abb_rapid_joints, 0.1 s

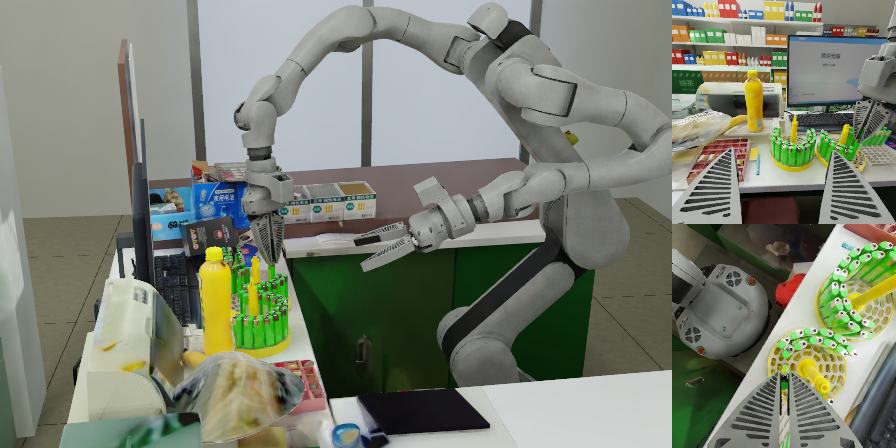R joints 62 2 -145 -69 61 -1 54, 523 21 113, -7 12 -99, 83 56 0, 9. L joints 128 -3 -8 -164 -5 17 -6, 340 249 210, 93 -2 -36, -2 -100 1, 118. Camera 567 1780 839, -10 -93 -34, -99 11 0
T_ROB_R: MoveAbsJ [62.2,1.5,-145.2,-68.8,61.0,-1.3,53.7], vmax, fine, tool0;
T_ROB_R: g_MoveTo 8.6;
T_ROB_L: MoveAbsJ [128.2,-3.5,-7.8,-164.0,-5.3,17.2,-6.4], vmax, fine, tool0;
T_ROB_L: g_MoveTo 118.4;

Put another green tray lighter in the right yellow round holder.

T_ROB_R: MoveAbsJ [61.8,1.6,-145.3,-68.6,60.9,-1.3,53.4], vmax, fine, tool0;
T_ROB_R: g_MoveTo 0.0;
